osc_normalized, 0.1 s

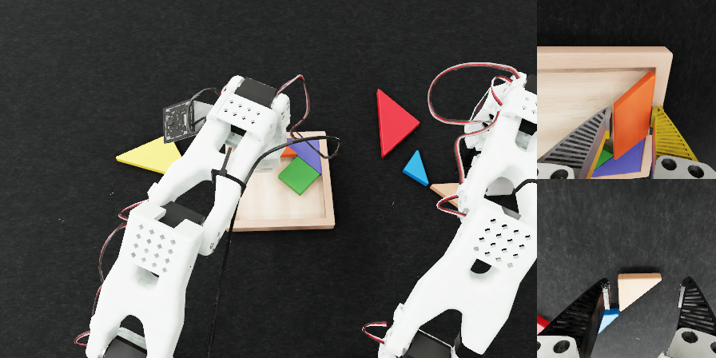R 218 -241 27, -3 3 -100, -100 -7 3, 41. L 275 -13 24, 18 -8 -98, 98 2 18, 23. Camera -17 5 540, 43 -4 -90, -2 -100 3

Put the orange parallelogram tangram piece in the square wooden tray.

[0.000, 0.000, 0.000, 0.000, 0.000, 0.000, 0.28, 0.000, 0.000, 0.000, 0.000, 0.000, 0.000, 0.33]
